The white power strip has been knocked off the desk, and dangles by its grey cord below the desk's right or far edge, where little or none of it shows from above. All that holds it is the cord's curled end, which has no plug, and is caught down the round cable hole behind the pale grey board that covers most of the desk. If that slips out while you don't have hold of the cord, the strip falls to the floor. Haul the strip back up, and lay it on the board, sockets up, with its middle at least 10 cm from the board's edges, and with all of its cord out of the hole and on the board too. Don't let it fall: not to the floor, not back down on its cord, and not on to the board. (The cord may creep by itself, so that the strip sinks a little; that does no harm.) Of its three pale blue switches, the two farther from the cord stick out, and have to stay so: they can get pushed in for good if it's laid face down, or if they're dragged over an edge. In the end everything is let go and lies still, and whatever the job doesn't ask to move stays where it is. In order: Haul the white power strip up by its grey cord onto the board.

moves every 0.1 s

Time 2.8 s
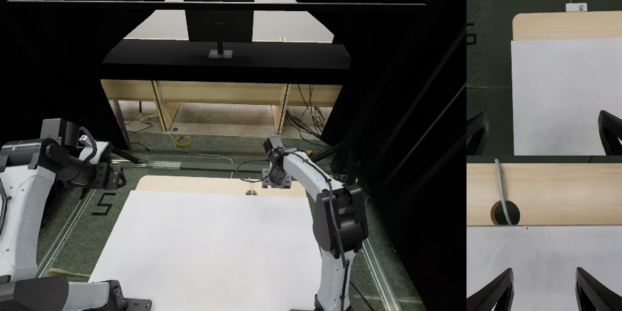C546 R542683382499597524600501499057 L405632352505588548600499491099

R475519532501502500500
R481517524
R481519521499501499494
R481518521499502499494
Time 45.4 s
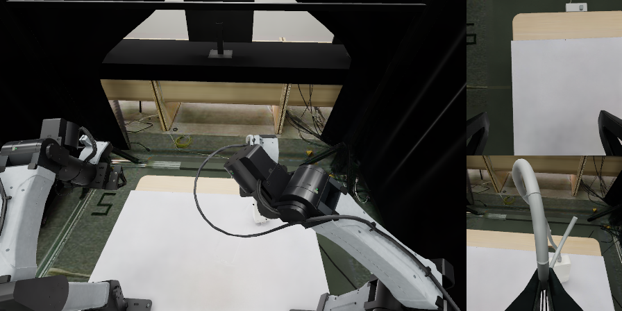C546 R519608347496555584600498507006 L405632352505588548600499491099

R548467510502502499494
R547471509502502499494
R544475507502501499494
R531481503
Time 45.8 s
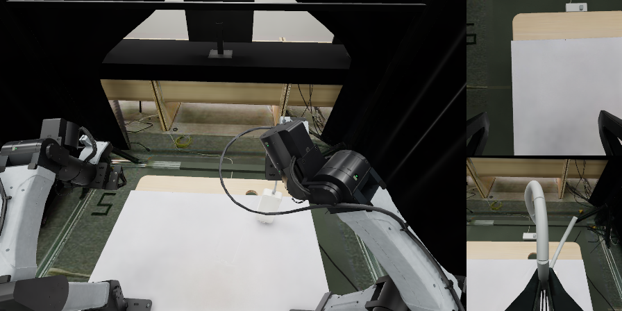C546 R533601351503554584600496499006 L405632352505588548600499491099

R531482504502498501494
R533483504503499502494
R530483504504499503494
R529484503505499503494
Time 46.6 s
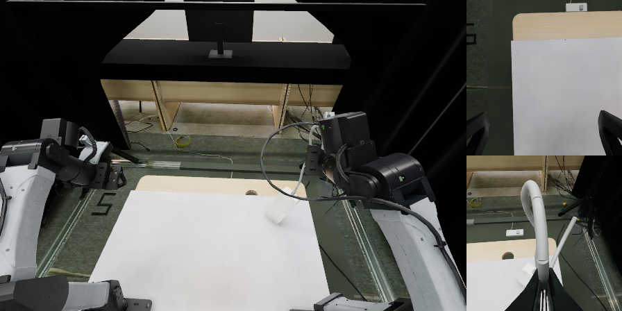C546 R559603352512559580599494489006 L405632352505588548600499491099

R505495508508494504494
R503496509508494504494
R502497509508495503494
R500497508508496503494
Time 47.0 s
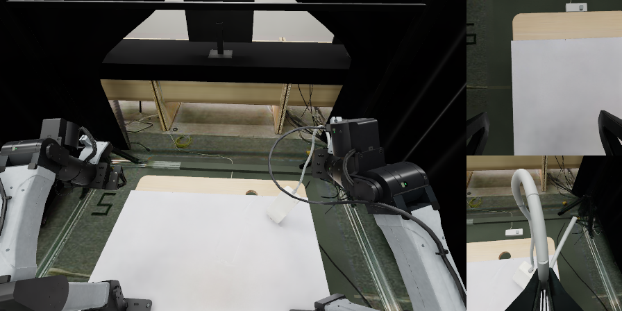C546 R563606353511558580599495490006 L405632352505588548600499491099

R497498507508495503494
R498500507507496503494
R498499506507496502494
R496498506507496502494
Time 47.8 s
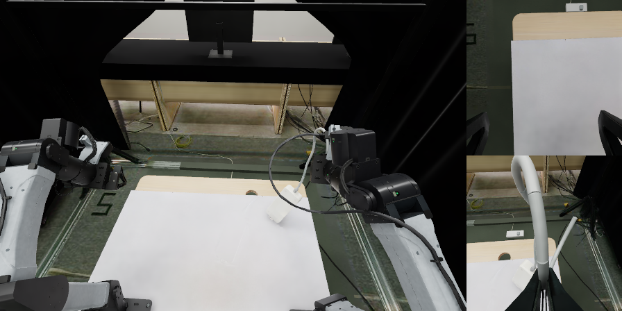C546 R563611353510557582599496491006 L405632352505588548600499491099

R496496504505496502494
R496495504505497502494
R496495504505497502494
R496495504505497502494
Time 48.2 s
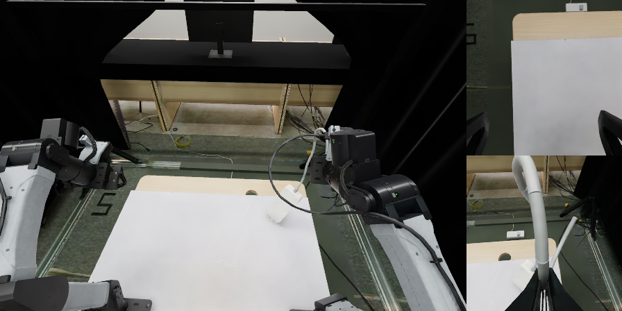C546 R563611354510557582599496491006 L405632352505588548600499491099

R496495504505497502494
R496494503504497502494
R497495503503498501494
R498496502
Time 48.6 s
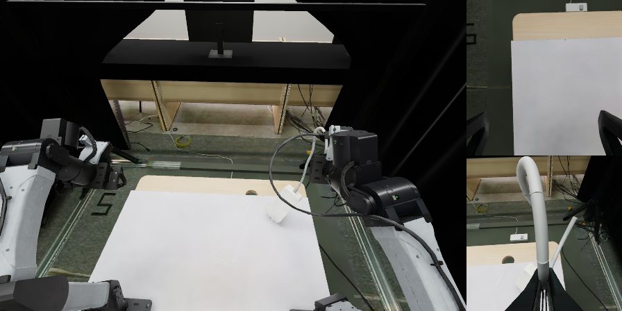C546 R562610354507554584600498493006 L405632352505588548600499491099

R499498501
hold
hold
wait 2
R495500500
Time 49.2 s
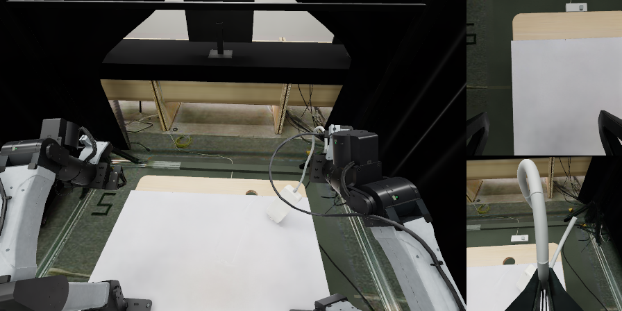C546 R562610355507553584600498493006 L405632352505588548600499491099

R490500500501501500494
R476498501502503500494
R466498502503505500494
R476499504502507500494
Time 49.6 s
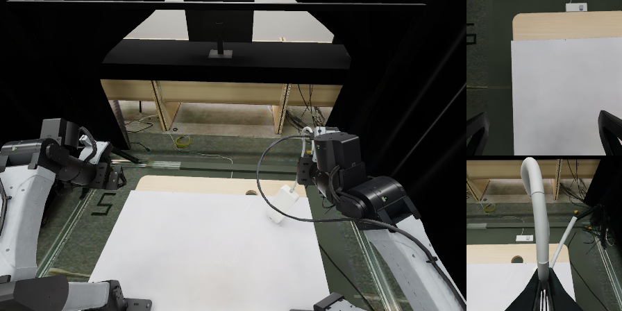C546 R551610354503553585600497498006 L405632352505588548600499491099

R479497503503510500494
R478493499505511500494
R479492496506508500494
R478495492505507500494
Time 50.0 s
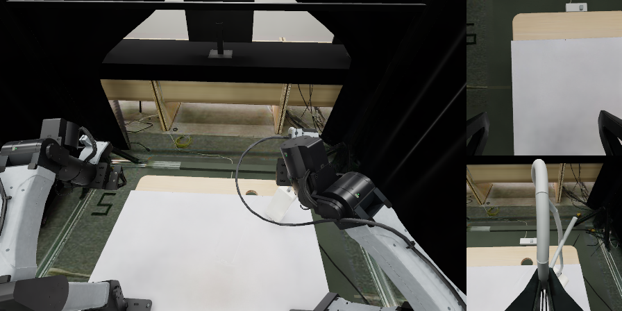C546 R541610354504550587600498497006 L405632352505588548600499491099

R479497489505508500494
R481498490504506499494
R478499487503505499494
R478499485504506498494
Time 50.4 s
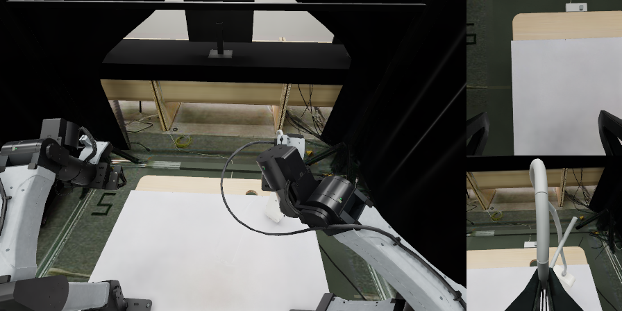C546 R531609351503546589600500497006 L405632352505588548600499491099

R481498485504505498494
R479501485504505498494
R480502485504505498494
R483501486503504497494
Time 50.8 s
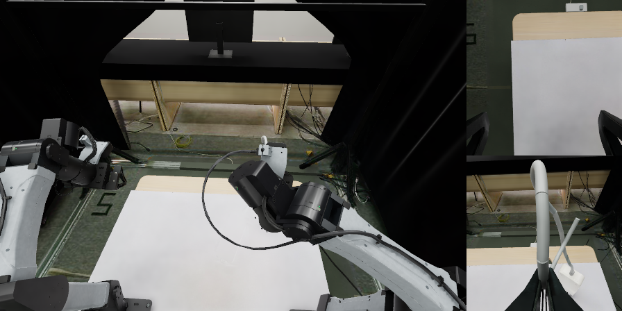C546 R520610345500543590600501499006 L405632352505588548600499491099

R480504486503503498494
R479506485503502498494
R482505486503502497494
R479507486503501497494
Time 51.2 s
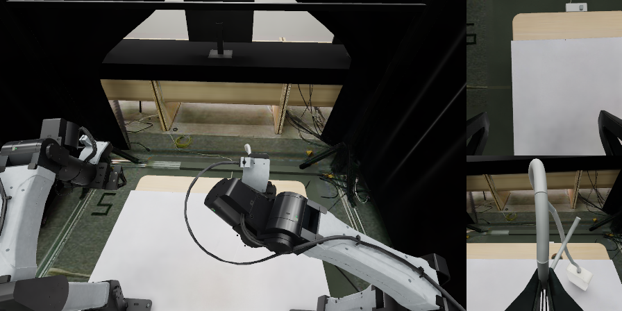C546 R510613341497542591600502503006 L405632352505588548600499491099

R477508486503501497494
R482506487503501497494
R478508486503500497494
R477510486503500497494
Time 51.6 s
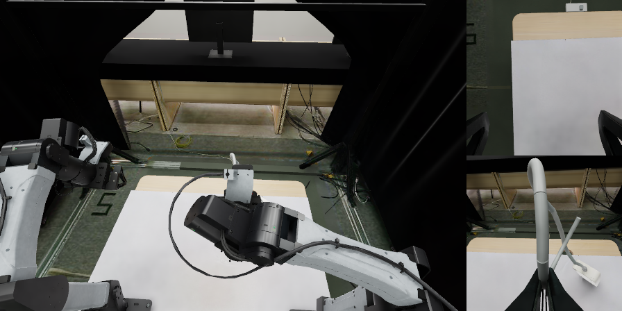C546 R501616336492542590600504507006 L405632352505588548600499491099

R481507488503501497494
R479511487502501497494
R478514487502501497494
R483511489502502496494
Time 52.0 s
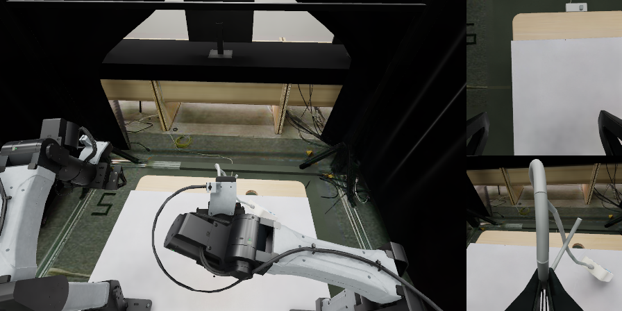C546 R493621332489543589599505510006 L405632352505588548600499491099

R482515489501502496494
R483514490501502496494
R485515489501501496494
R487514489500501496494
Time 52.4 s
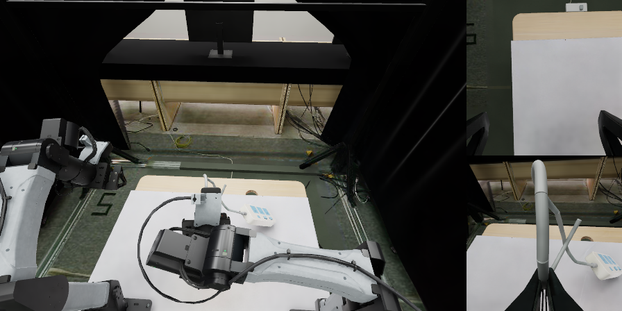C546 R484627328487545588599506512006 L405632352505588548600499491099

R490512491500501496494
R492509493501502496494
R494509493501501495494
R495508494501501495494
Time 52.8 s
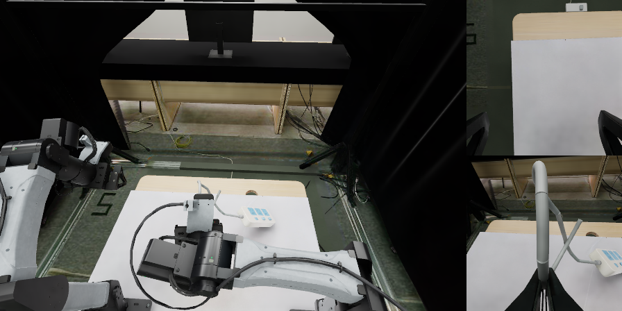C546 R480630326486546588599507512006 L405632352505588548600499491099

R497507495501501495494
R497506495500501495494
R496506495500500495494
R496507494500500494494
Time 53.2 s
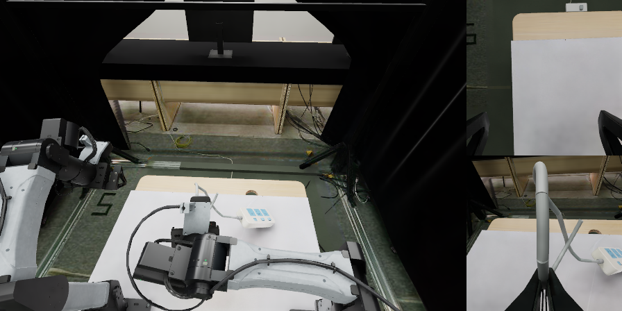C546 R478632325486547587599508512006 L405632352505588548600499491099

R498506494501500494494
R500505496501501494494
R502503497501501494494
R503502497501501494494
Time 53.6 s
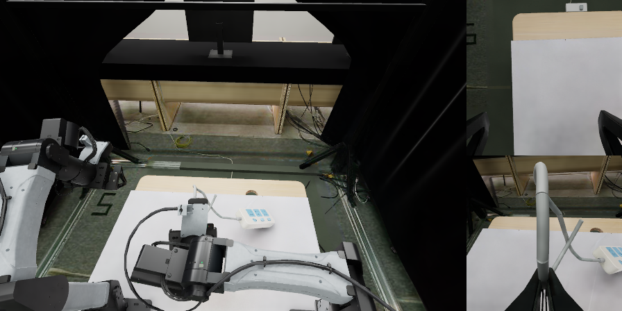C546 R477633325486547587599508512006 L405632352505588548600499491099

R503502497501501494494
R504503498502501494494
R504503498502500494494
R505501499502501495494
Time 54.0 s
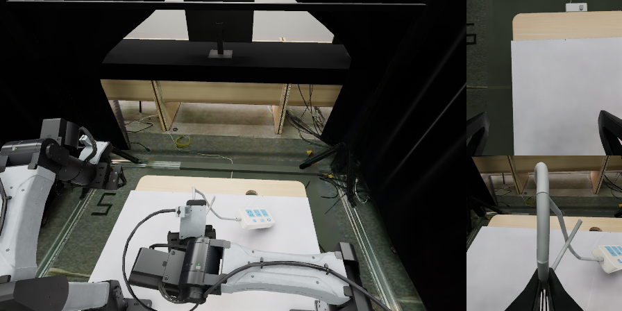C546 R476633324486548587599507512006 L405632352505588548600499491099

R505500501502501496494
R504499502502501497494
R503498502
R502497502
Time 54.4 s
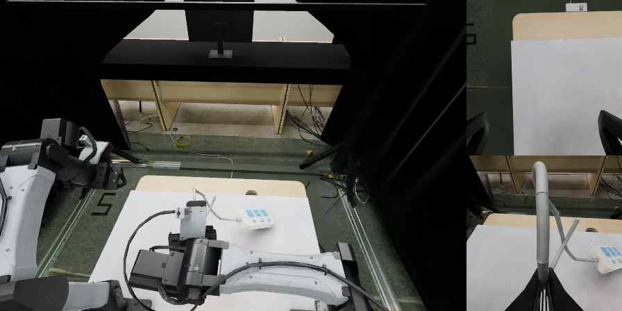C546 R477633324488548587599503512006 L405632352505588548600499491099

R501498501
hold
hold
hold
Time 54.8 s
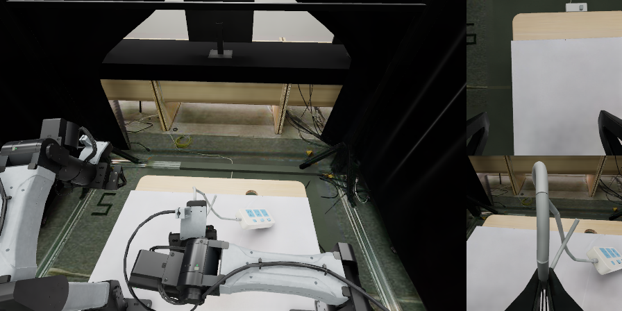C546 R478633324489547587599502512006 L405632352505588548600499491099

hold
R497504500499500500494
R495509499497500500494
R487521497493499500494
R481533494489498500494
R476542492486498500494
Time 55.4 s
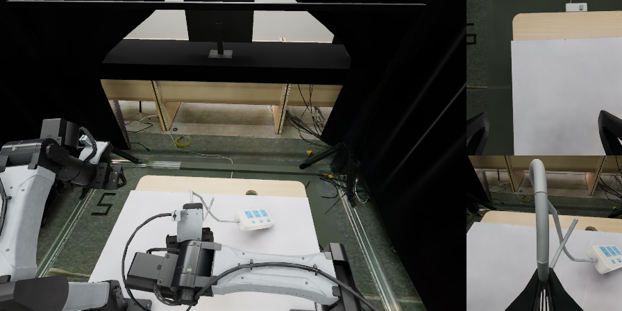C546 R476636324490549587599500512006 L405632352505588548600499491099

R473547491483497500494
R477538492485498502494
R477537495486497501494
R476537496486497501494
